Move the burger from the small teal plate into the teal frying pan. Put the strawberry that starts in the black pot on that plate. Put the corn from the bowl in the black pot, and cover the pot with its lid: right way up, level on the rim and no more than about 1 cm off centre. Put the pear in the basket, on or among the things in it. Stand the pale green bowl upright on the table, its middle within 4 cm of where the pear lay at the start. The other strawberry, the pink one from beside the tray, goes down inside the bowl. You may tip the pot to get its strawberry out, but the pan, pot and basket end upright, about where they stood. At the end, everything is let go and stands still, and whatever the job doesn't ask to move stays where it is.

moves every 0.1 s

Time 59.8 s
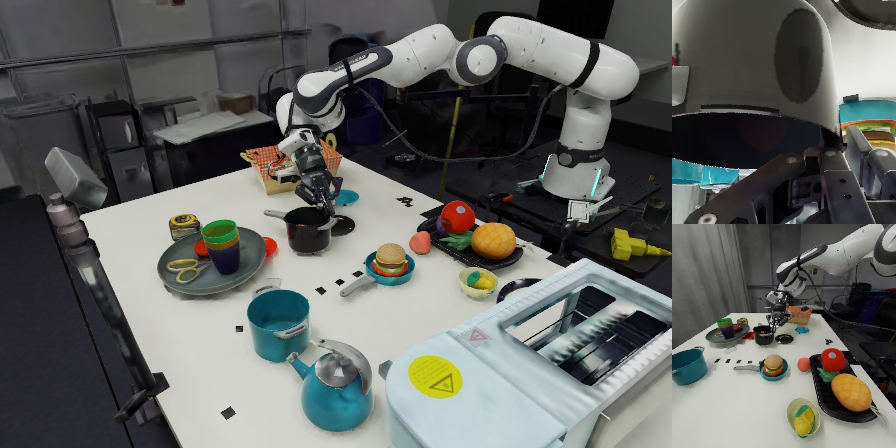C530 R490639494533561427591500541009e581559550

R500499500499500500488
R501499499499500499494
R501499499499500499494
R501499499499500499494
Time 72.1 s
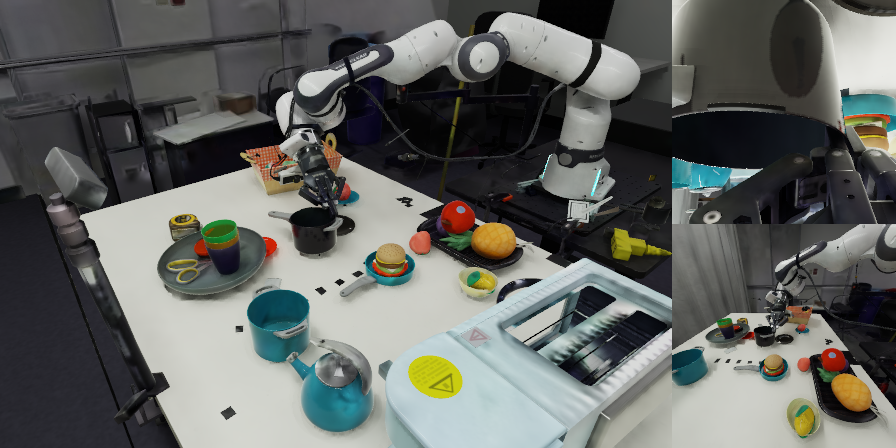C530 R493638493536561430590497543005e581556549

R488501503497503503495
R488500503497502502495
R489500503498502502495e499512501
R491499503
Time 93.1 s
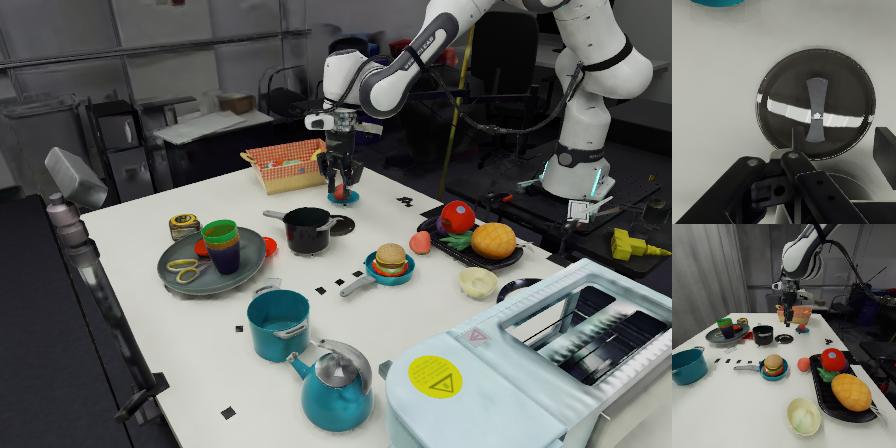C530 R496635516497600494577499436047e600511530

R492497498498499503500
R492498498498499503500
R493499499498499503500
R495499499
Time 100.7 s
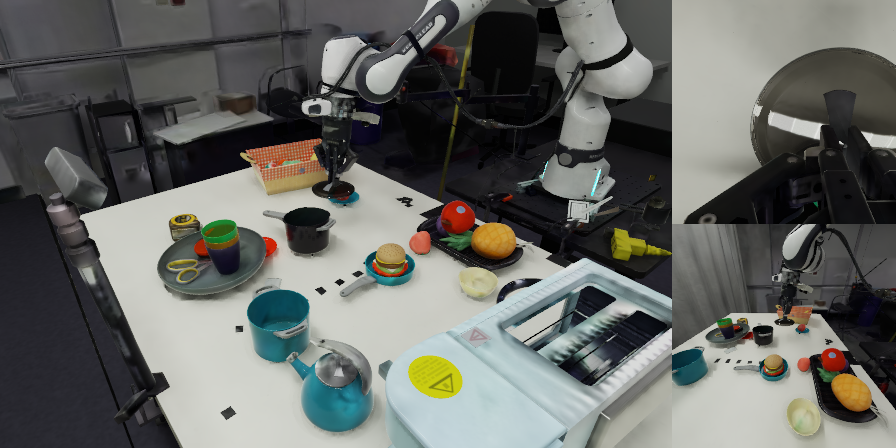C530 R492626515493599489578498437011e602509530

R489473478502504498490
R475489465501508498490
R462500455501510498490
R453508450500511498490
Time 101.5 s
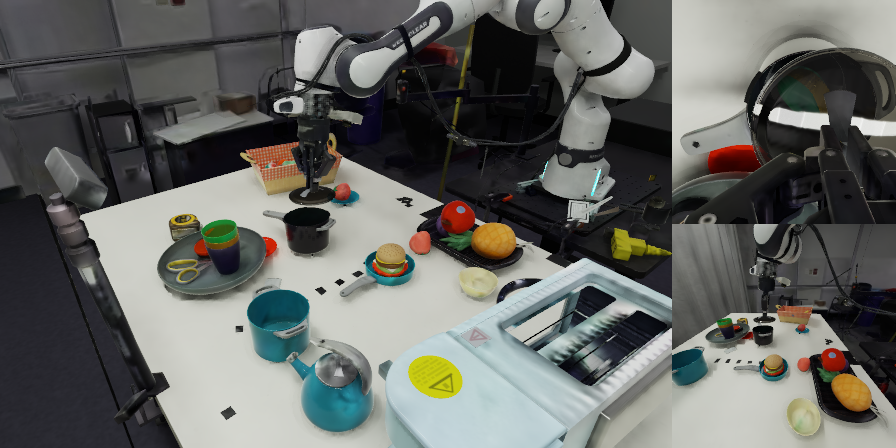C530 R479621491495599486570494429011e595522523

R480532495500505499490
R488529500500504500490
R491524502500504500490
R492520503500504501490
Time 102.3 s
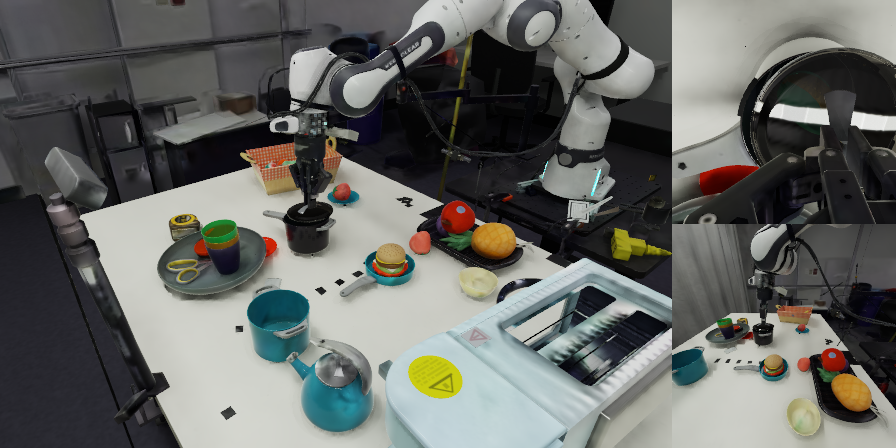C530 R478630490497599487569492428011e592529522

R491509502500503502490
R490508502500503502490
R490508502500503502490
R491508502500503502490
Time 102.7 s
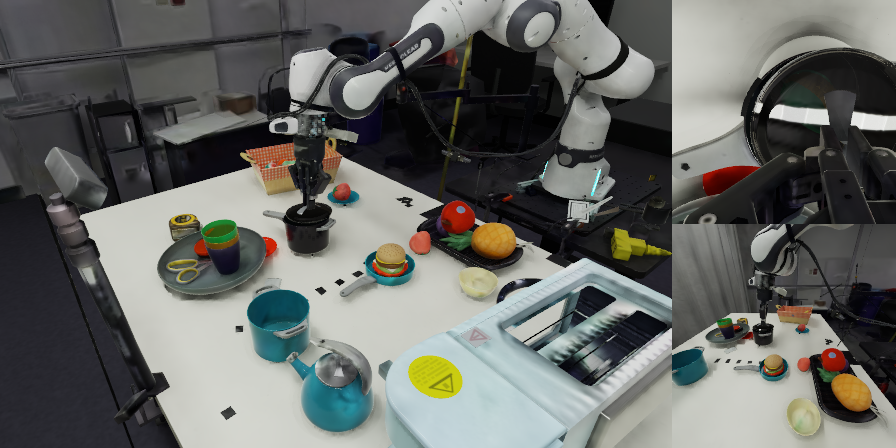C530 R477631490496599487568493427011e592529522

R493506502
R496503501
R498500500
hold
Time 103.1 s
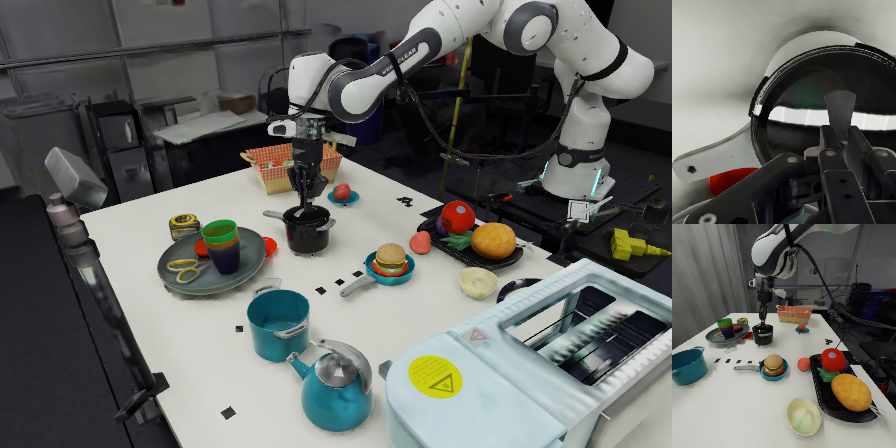C530 R476632490495599486567493426011e591531522

hold
hold
R502500502
R502500502
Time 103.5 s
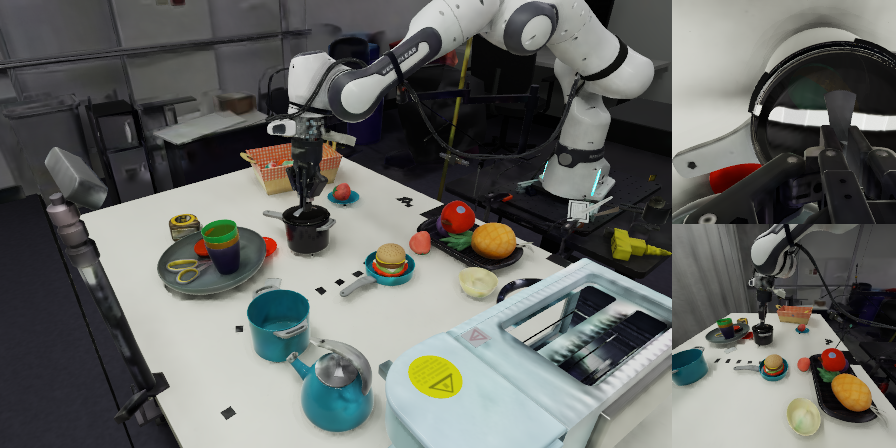C530 R475632490494599486567493426011e591531522

R502500502
R502500501
R502500501
R502500500
R502500500
R502500500
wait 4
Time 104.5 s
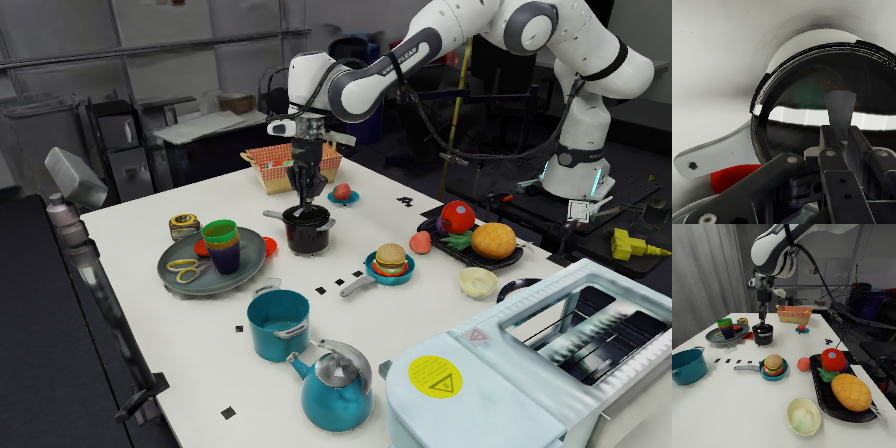C530 R475632490495599487567494426011e591531522

R502500501500500499526
R502499501500500500526
R501499500500500500526
R501499500500500500517
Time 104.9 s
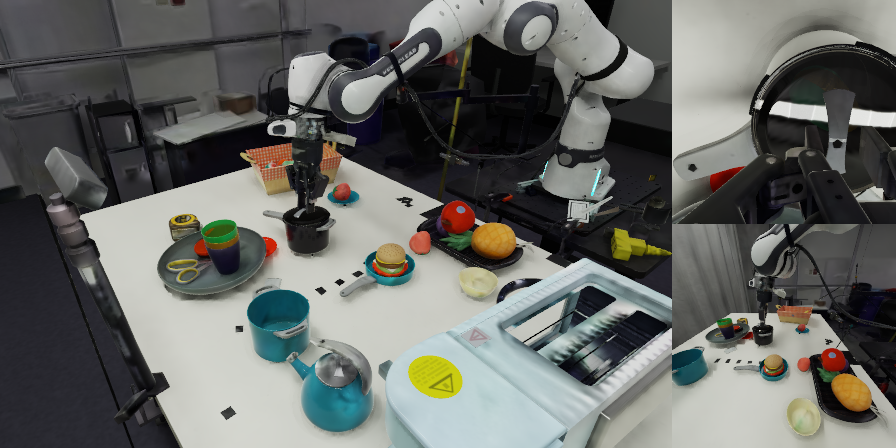C530 R476632490495599487567494426030e591531522

R501491501500500500507
R501484501
R504473502
R509465502
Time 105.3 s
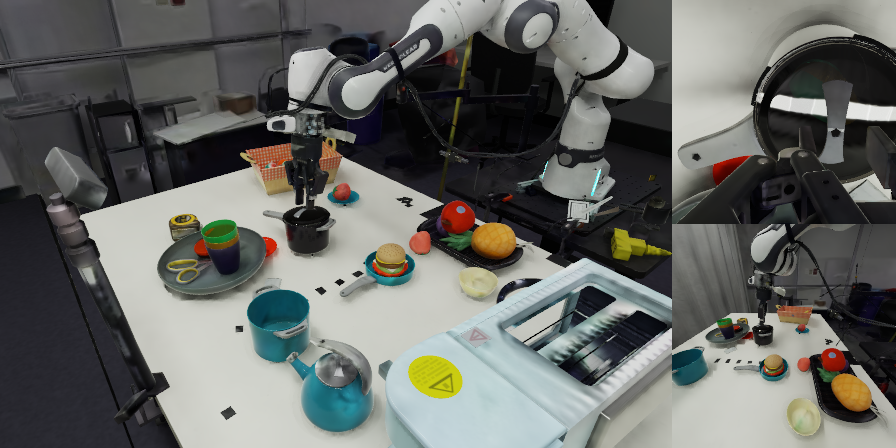C530 R475629490494599486567494426038e592529522

R523468502501501498500
R535475501502502497500
R556486497504503497500
R572494495505504497500
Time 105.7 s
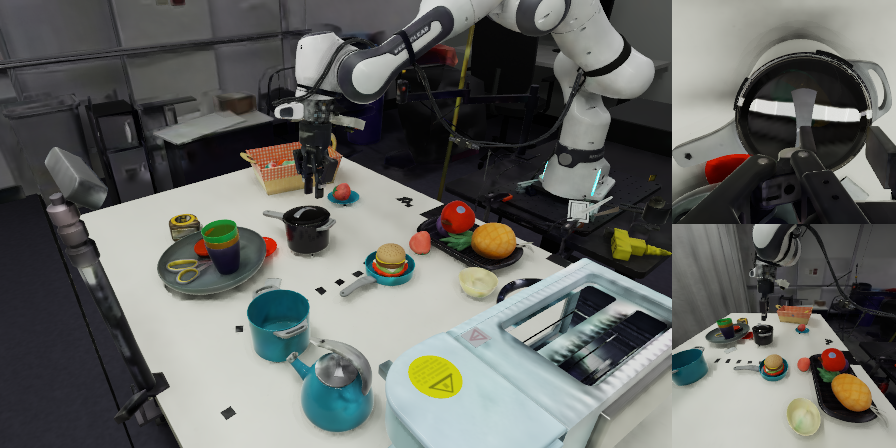C530 R483622489496599488565493425038e597520522

R585498494506506498500
R594499495506507498500
R599498497506507498500
R600496499506507499500
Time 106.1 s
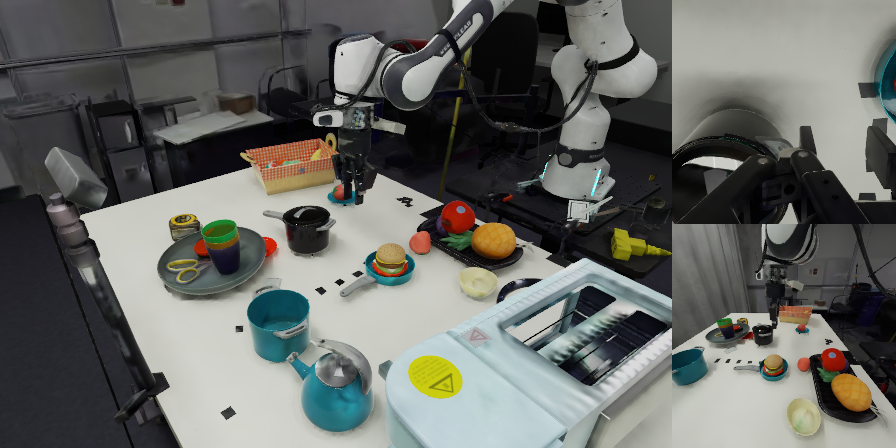C530 R508624484500600494561495421038e610506520

R597498500506508499500
R595501500506508500500
R582509501504506501500
R569515501501504502500
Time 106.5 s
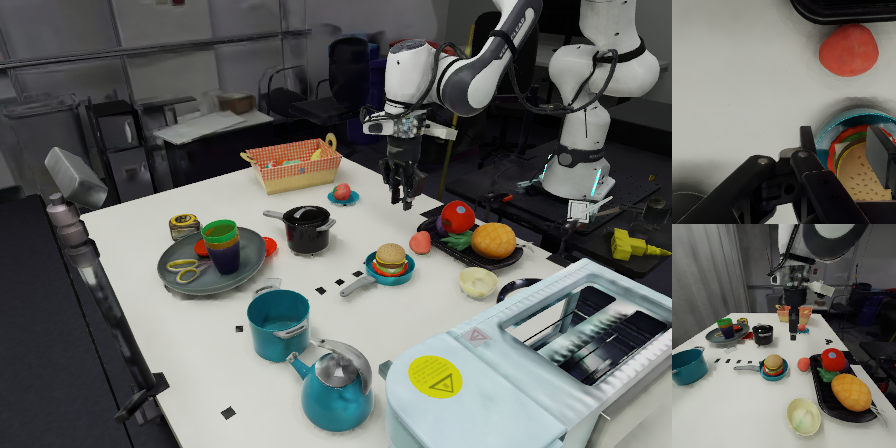C530 R535627482502600501557499418038e623495520

R548516503500503502500
R532515505499502503500
R514507505499502503500
R504501504499502503500
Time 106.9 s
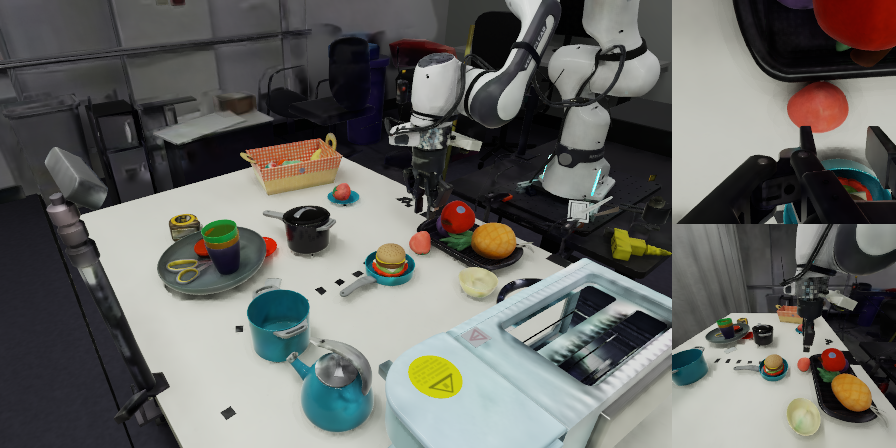C530 R547632483503600501556500417038e627493521

R497496502499502503500
R495494501499502503500
R494494500
R494494500
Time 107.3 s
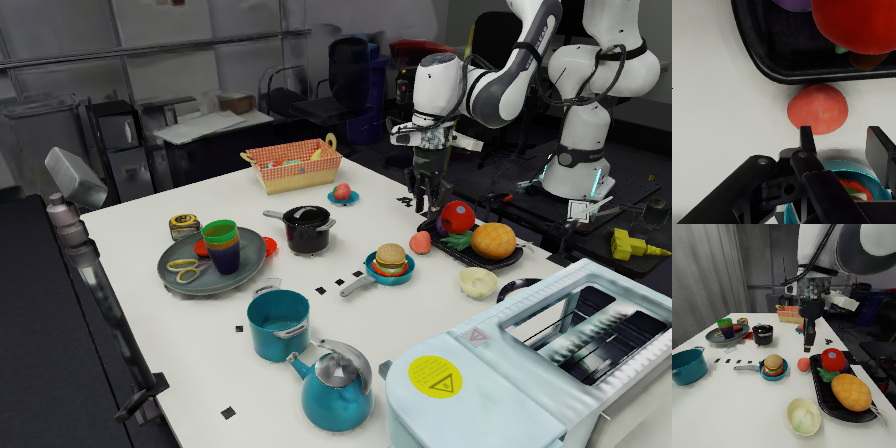C530 R547632483502600501555500417038e628492522

R495495501
R497497501
R498499501
hold
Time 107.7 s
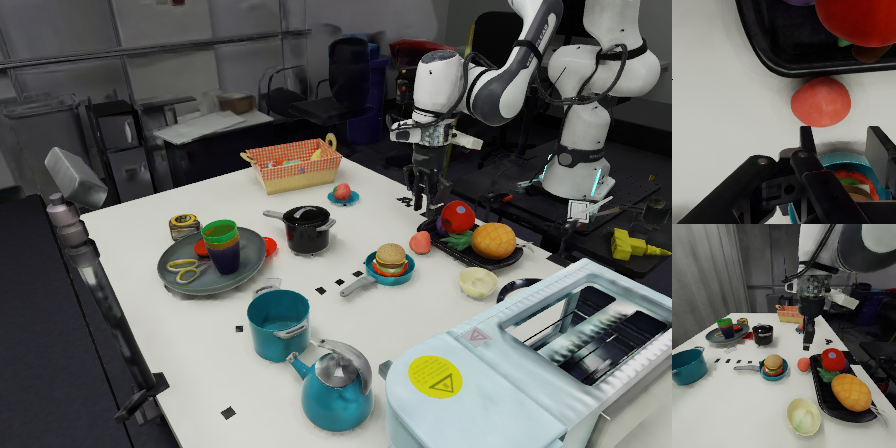C530 R546631483500600500554500416038e629492522

hold
hold
R499507500500499500538
R499513500500499500538
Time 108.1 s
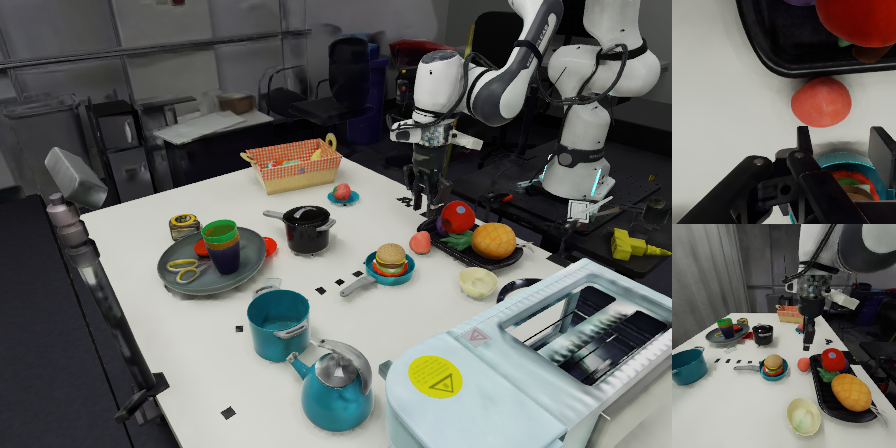C530 R546631483500600500554500416046e628492522

R499527500500499499535
R498541500500499499525
R497548498500499499516
R497551497499499499507
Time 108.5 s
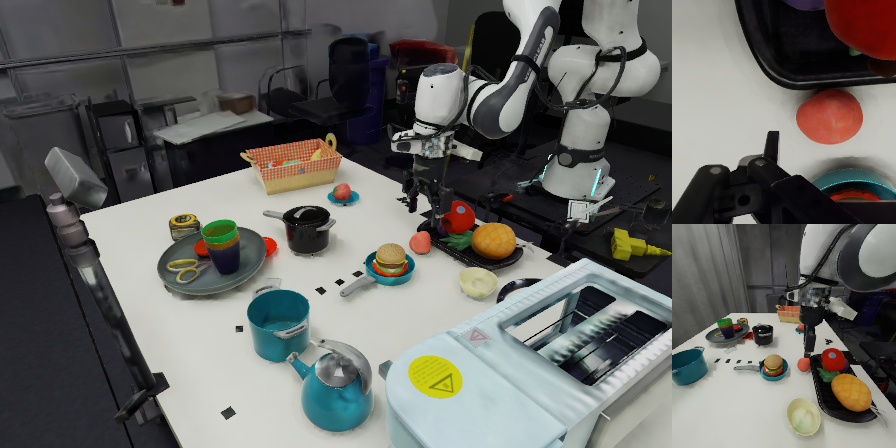C530 R546639484499600502554502416076e625495519

R497545496
R496539496
R495532496
R495528495
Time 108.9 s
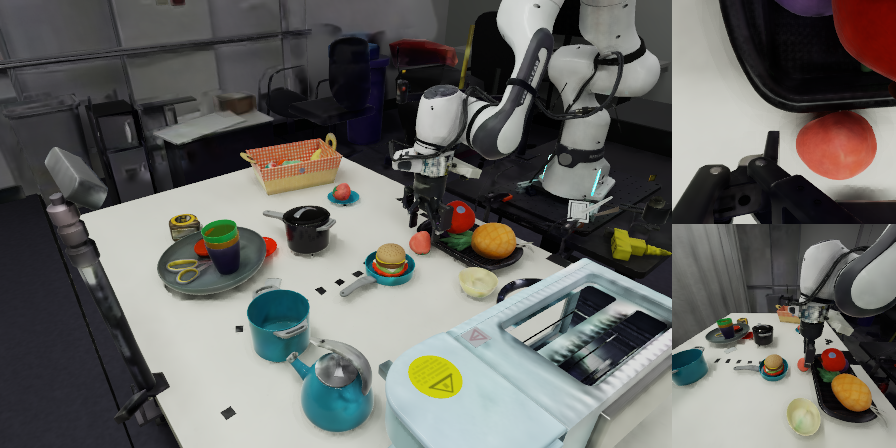C530 R547649485499600502554503416075e621499515

R494520495
R493515494498500498500
R493510494498500498500
R493508494497500498500
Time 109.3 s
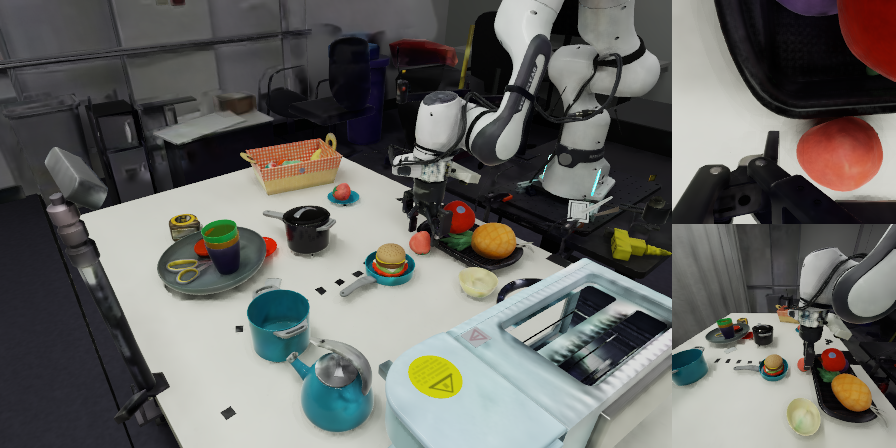C530 R547651484499600502554503416075e619501514

R494508494497500498500
R495508495498500498500
R495508496
R497506497
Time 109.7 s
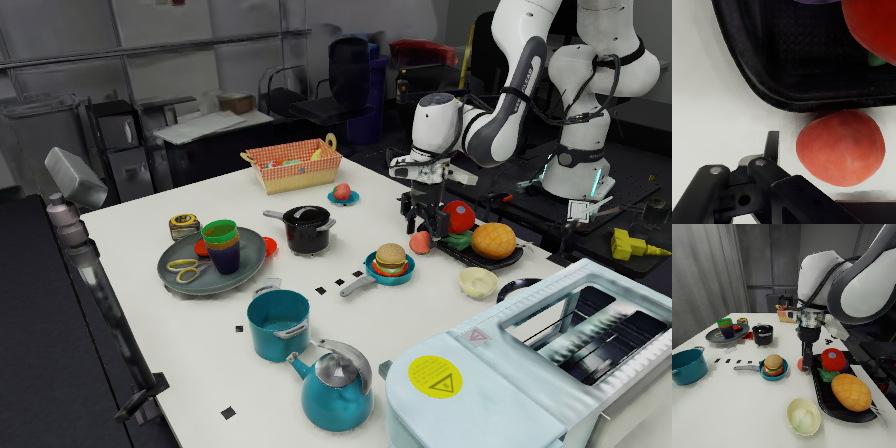C530 R546653484499600501554501416075e618502513

R499504498
hold
hold
R502497501
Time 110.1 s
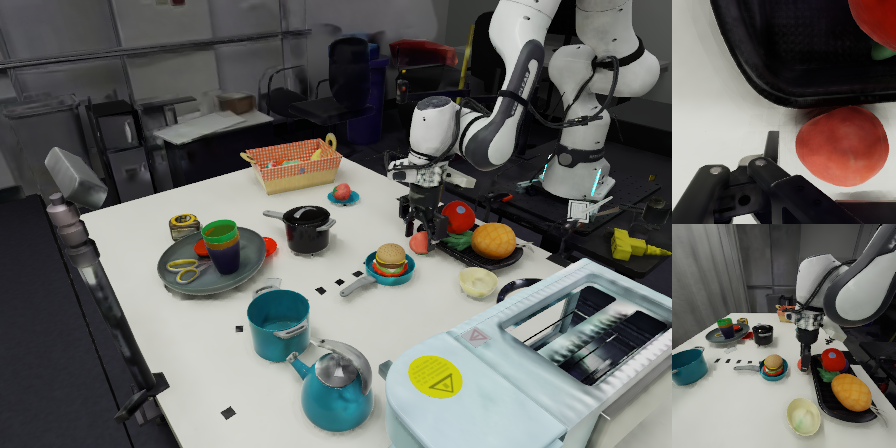C530 R545654483500600500554501416075e617503513

R502497501
R503497501
R502497501
R502497501
R501497501
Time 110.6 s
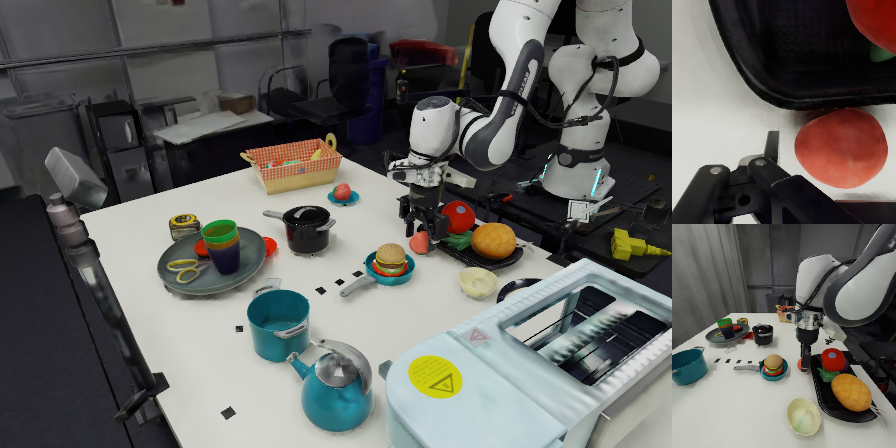C530 R546654483500600501554500416075e617503513

R501497501
R501497501
R501497501
R501498501
R501499501
R501500502
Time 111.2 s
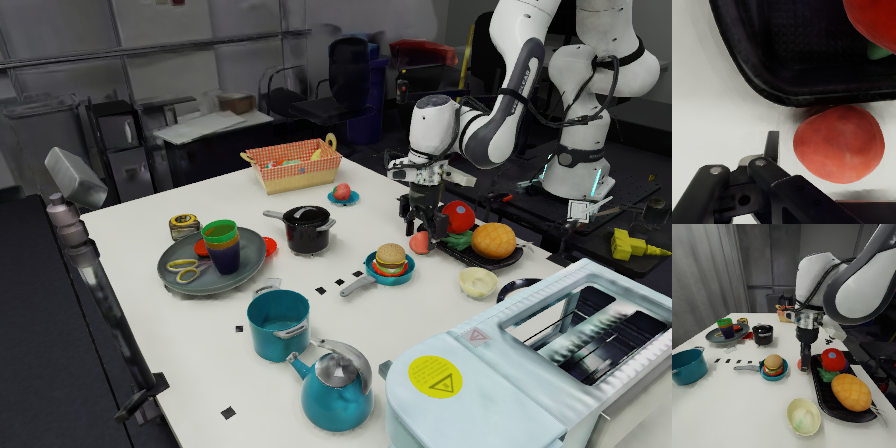C530 R545653483500600500554500416075e617503513

R501500502
R501501502
R501501502500500500460
R501500501500500500460
R501500501500500500460
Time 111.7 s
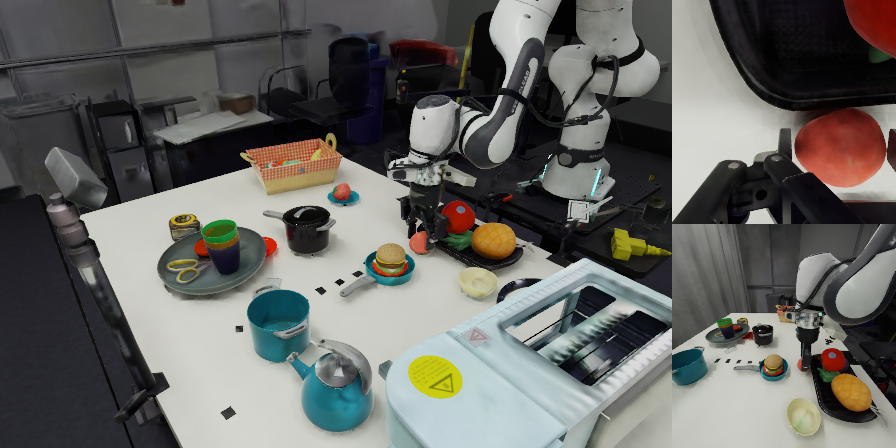C530 R546653483501600501554500416057e617503513

R500500500500500500460
R500500500500500500460
R500500500500500500460
R500500500500500500460
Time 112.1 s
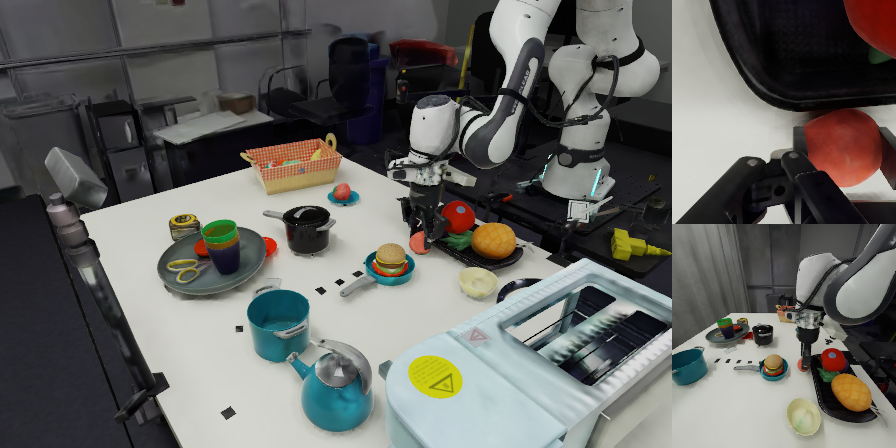C530 R546653483501600501554500416046e617502513

R500500500500500500460
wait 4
R500493500
R500486499
R502470498
R503457496
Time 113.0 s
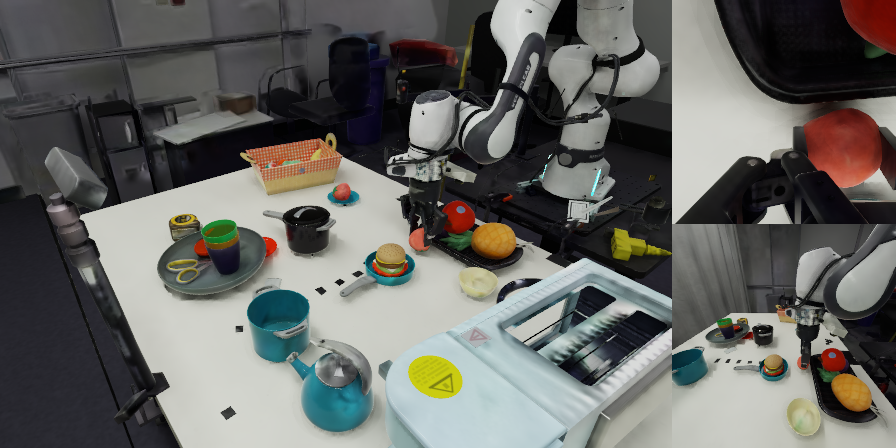C530 R545649483501600500554499416046e619501515

R508454490
R513455484
R521468472
R527480462
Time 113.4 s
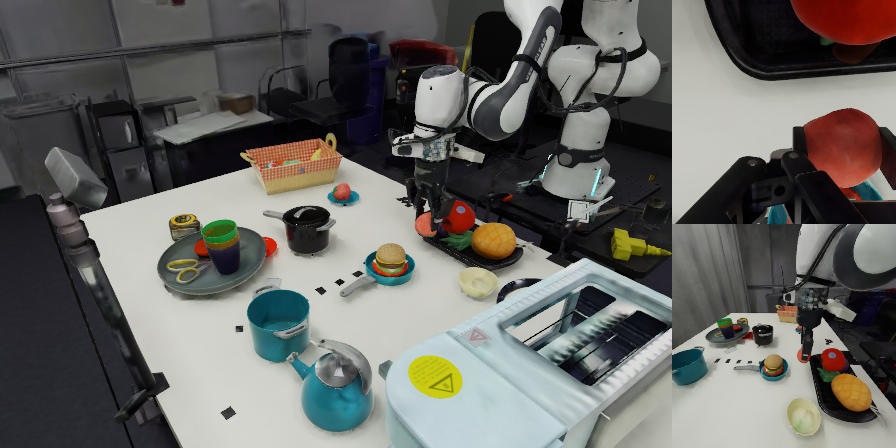C530 R548637477501600498555498417046e626495518

R534491448
R538498438
R541501432
R540502429
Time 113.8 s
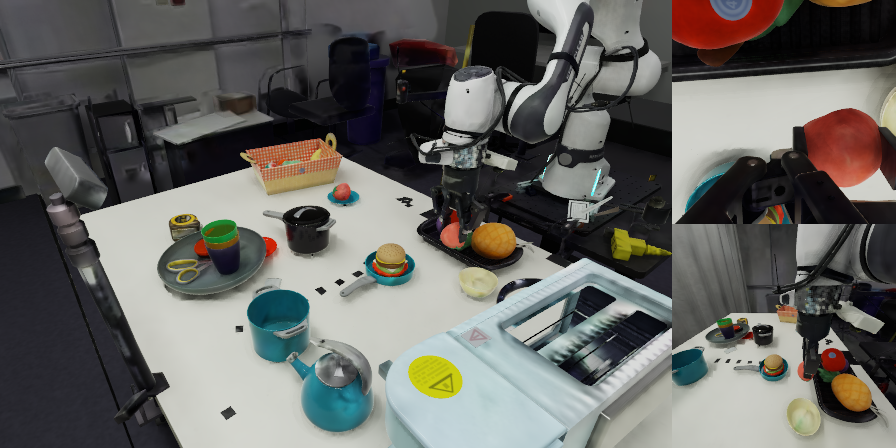C530 R561635459502600498555498417046e631494514

R532502436
R524504443502501502490
R512516461502501502490
R503528475503501502490
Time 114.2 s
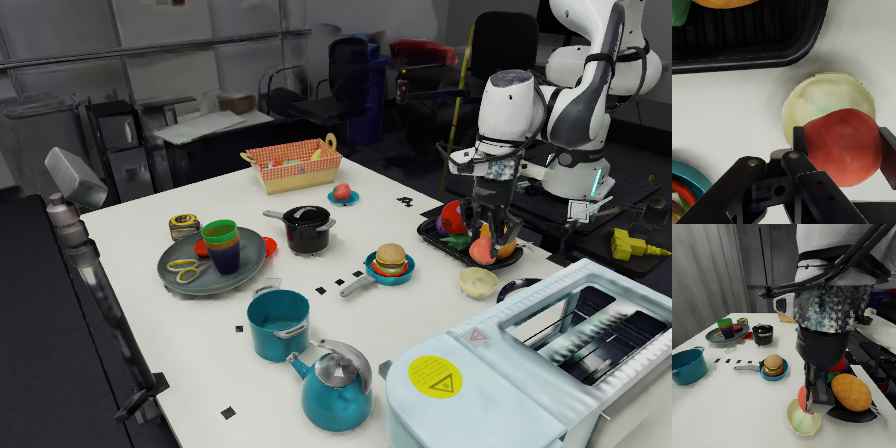C530 R571634444502600498556497417046e634495510

R495536487503501502490
R490539492502502502490
R490537493501502503490
R491533492500502503490
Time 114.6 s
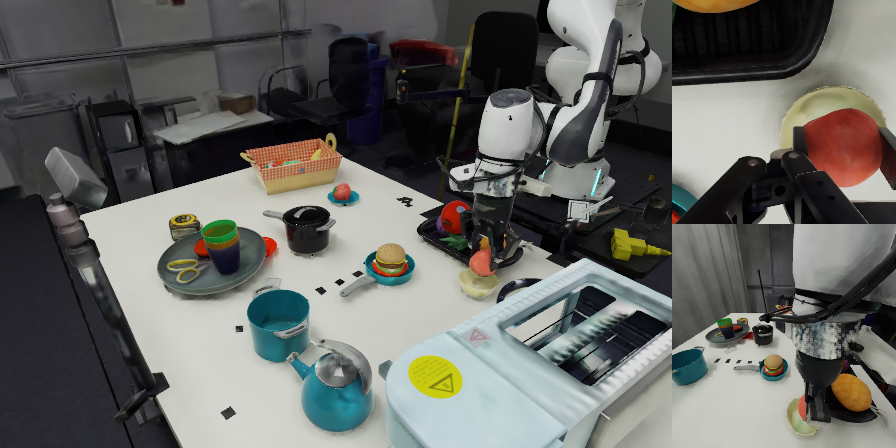C530 R572642445502600501556499417046e632498506

R492529492
R493527491
R493521490
R494516489
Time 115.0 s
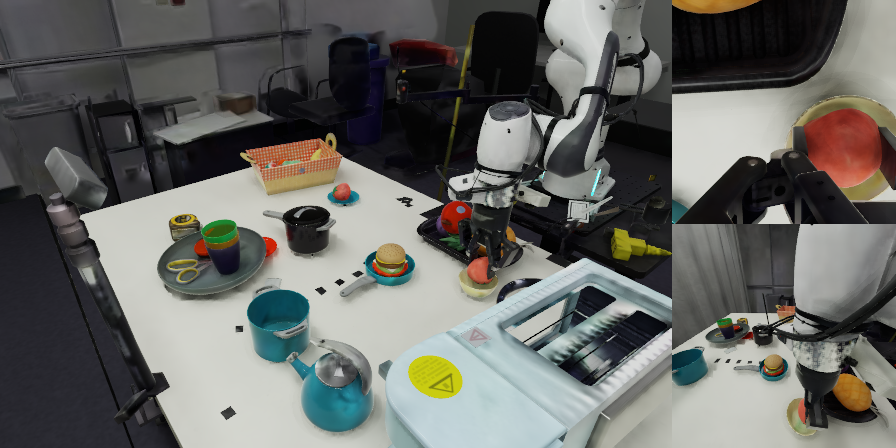C530 R572647446501600501556500417046e630500503

R493512488
R493509488
R493509488
R494509489
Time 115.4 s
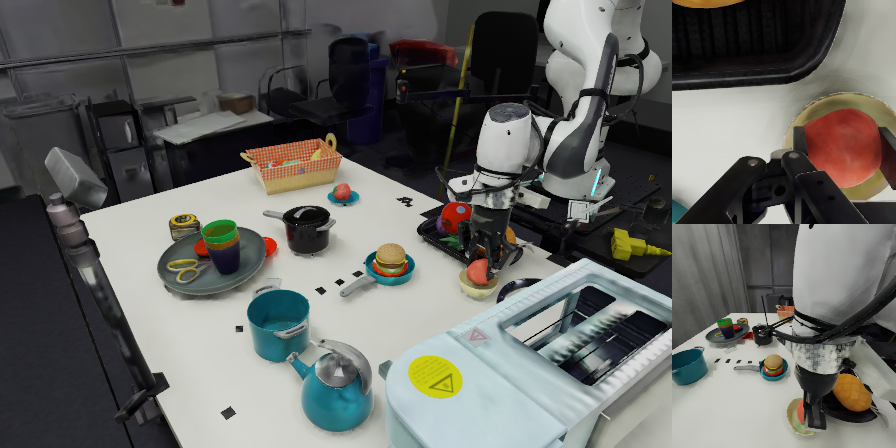C530 R571648445501600501556500417046e630501503

R495509491
R497507494
R498504496
R499501498
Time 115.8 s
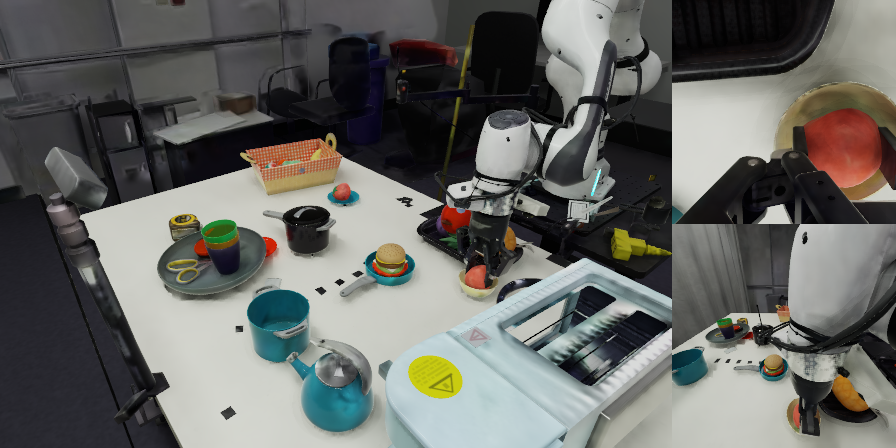C530 R570650443500600500554500416046e629503501

hold
R500498501
R501498502
R501498502
R501498501
R502498501
R502498501
R502498501
R502498501
R502498501
R501498502
R501498502
R501498502
R501498502
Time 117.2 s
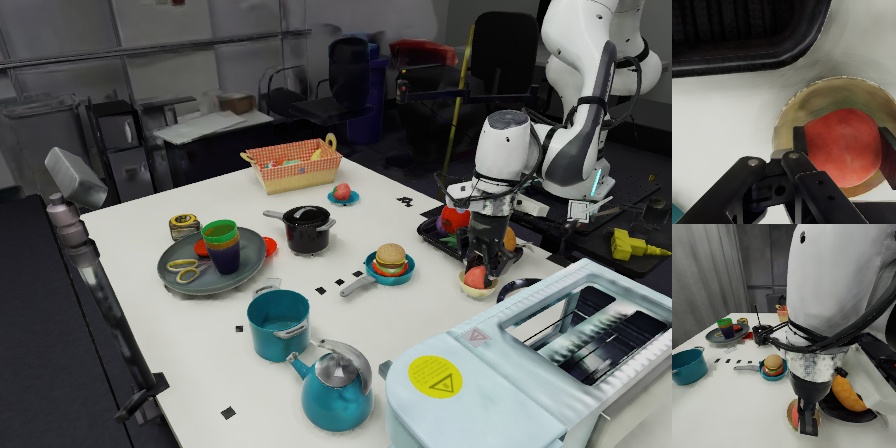C530 R570650442500600500554500416046e628503501

R502499502
R502499502
R501500502
hold
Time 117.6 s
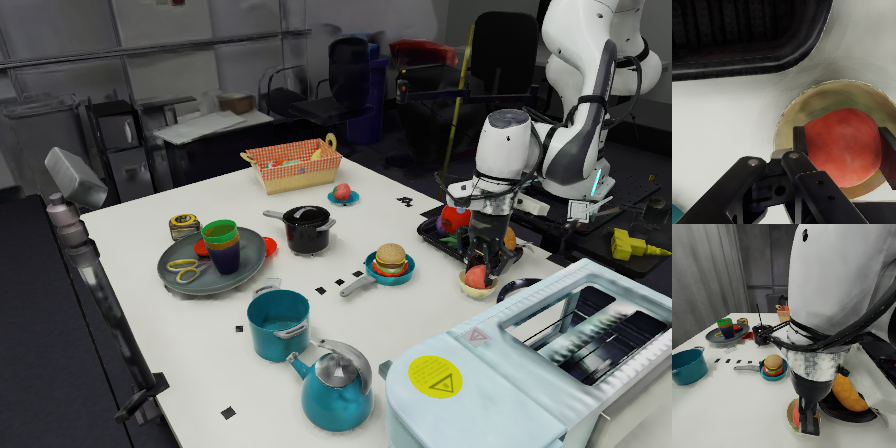C530 R570650443500600500554500416046e629503501

hold
hold
hold
R500500500501499500514
R500500500501499500514
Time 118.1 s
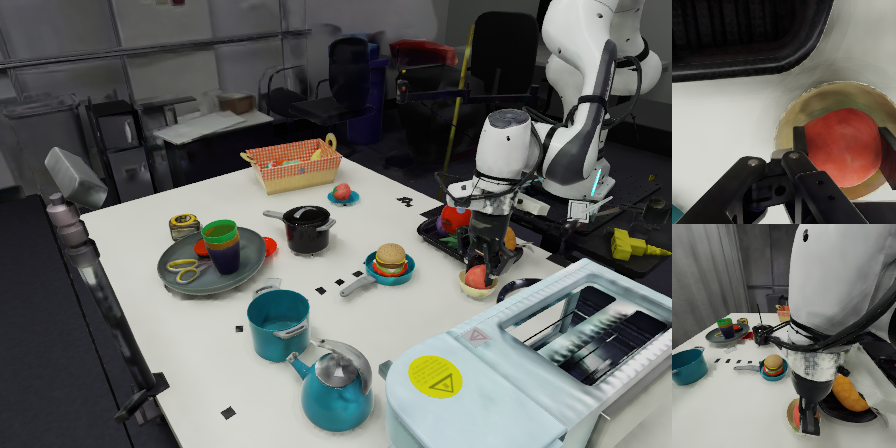C530 R570650443500600500554500416049e629503501

R500500500501499500514
R500500500501499500508
R500493501
R500487501
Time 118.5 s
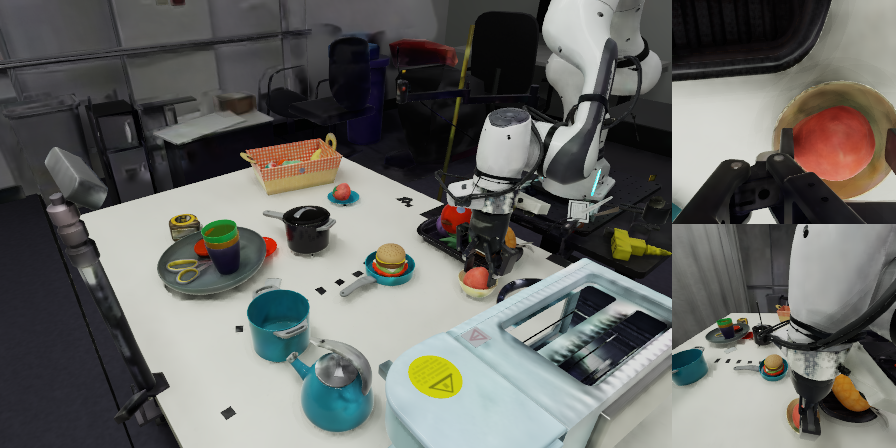C530 R570649443500600500554500416060e629502502

R500468501
R500450502
R506430509
R513418516
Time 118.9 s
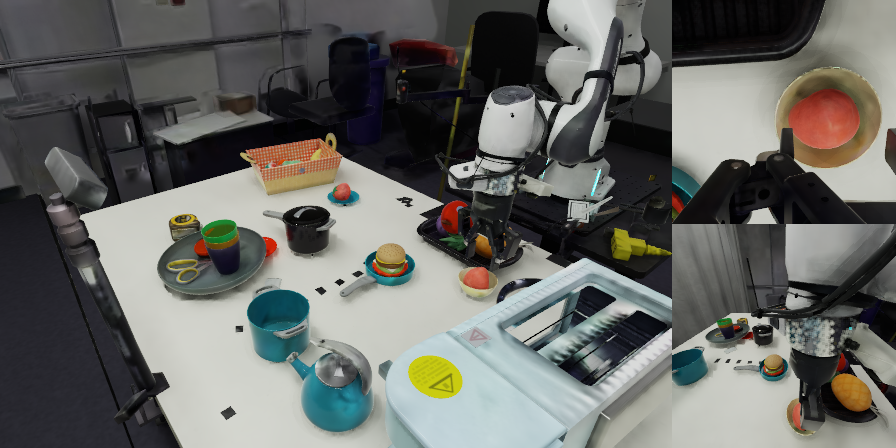C530 R570637443500600500556500417060e633497508

R521421525
R526428530
R525447528
R521462524
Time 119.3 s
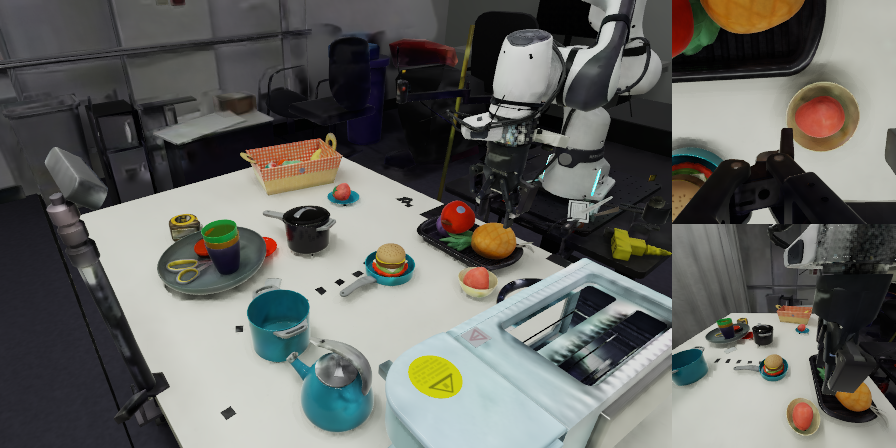C530 R575616449501600500556500417060e642487522

R514480516
R508491509
R503498504
hold
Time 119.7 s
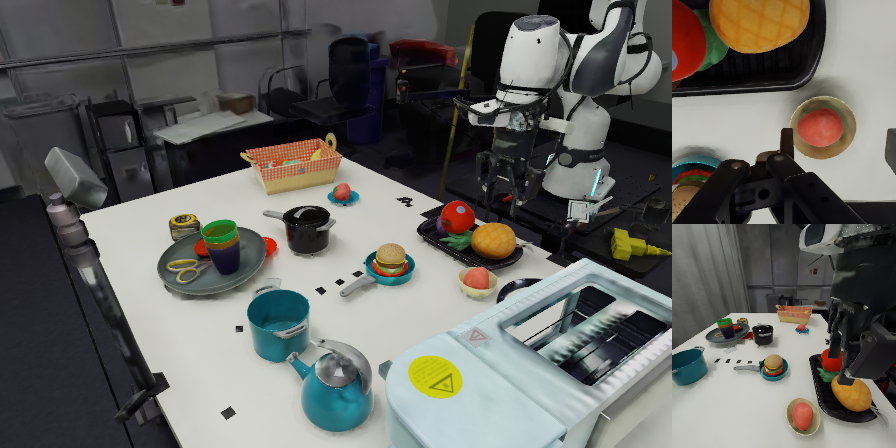C530 R578613452501600500556499417060e646485528

hold
hold
hold
hold
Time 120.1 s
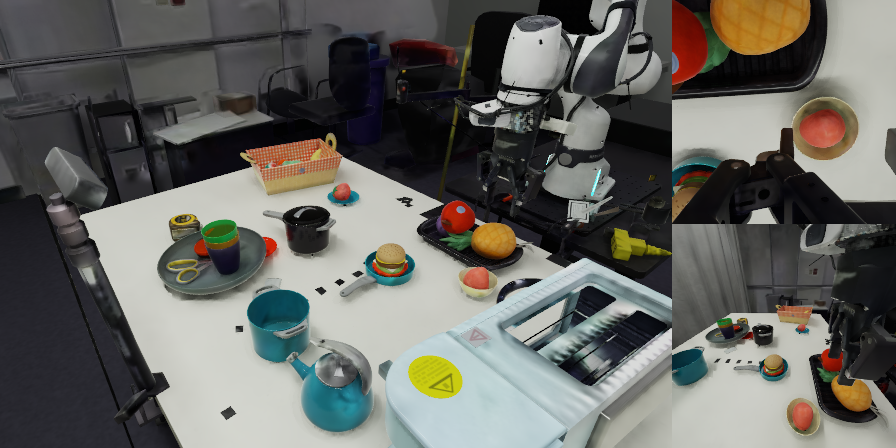C530 R579613452500600501555500417060e646485528

hold
hold
hold
hold
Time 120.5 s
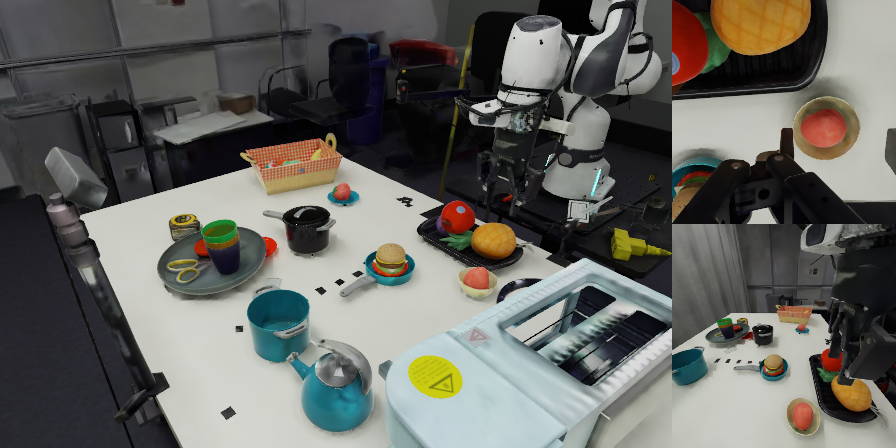C530 R578613452500600501555501416060e646485528

hold
hold
hold
hold
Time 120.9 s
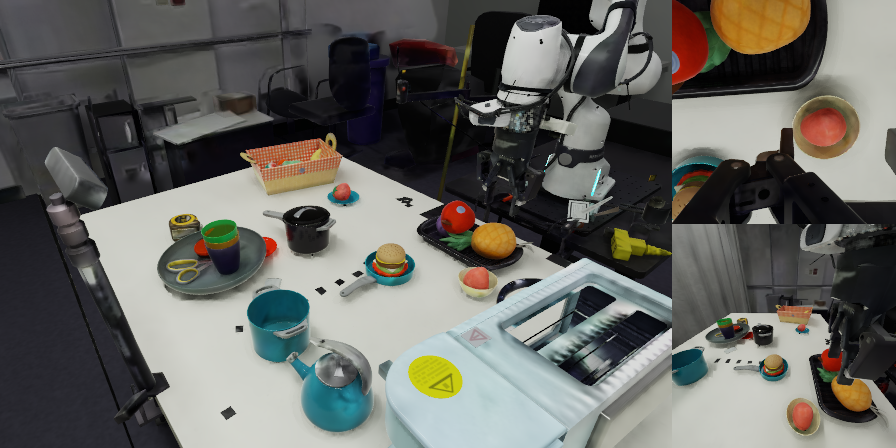C530 R578612452500600501555501416060e646485528

hold
hold
hold
hold
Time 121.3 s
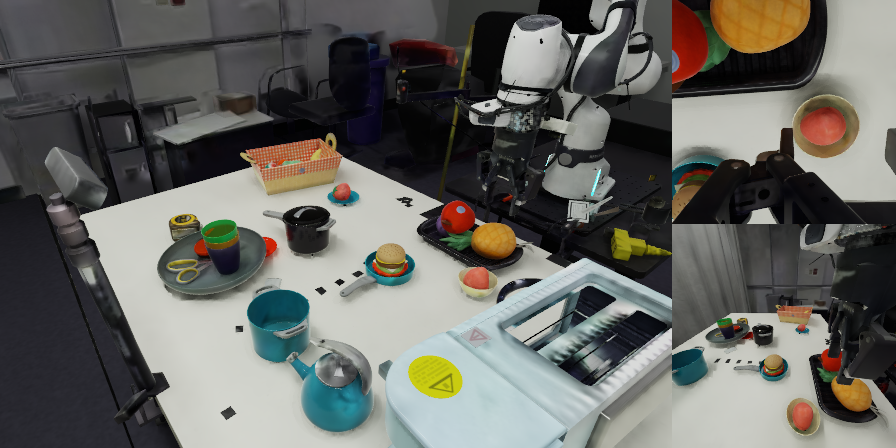C530 R578612452500600501555501416060e646485528

hold
hold
hold
hold
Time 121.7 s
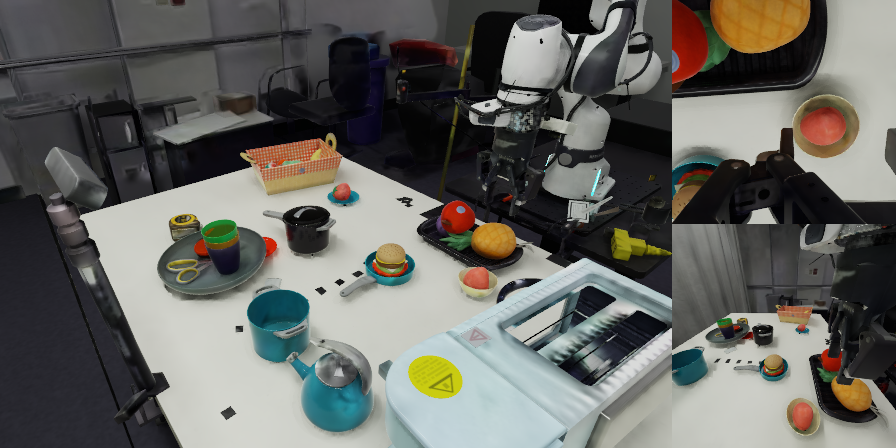C530 R578612452500600501555501416060e646485528

done
